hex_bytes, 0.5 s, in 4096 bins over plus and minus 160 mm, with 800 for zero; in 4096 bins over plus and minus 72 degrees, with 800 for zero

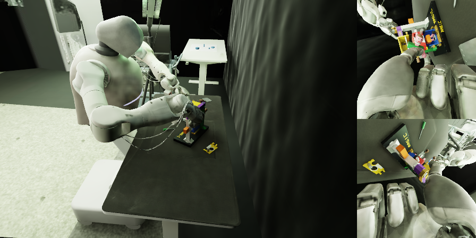R 64 616 973, -18 82 55, -95 -29 13, 94, tips -67 -41 197, -70 -153 196, -28 -79 96, -7 -84 89, 10 -90 78. L 37 680 1264, 3 40 -92, 76 59 28, 8, tips -39 85 189, -39 101 189, -25 77 97, -6 79 93, 13 85 83. Camera 816, 0 53 85, 100 0 0

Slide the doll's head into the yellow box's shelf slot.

8008008008008008000028008008008008008008008008008008008008008008008187A28218277CF798FFF800800800800800800800800800800800800800800800
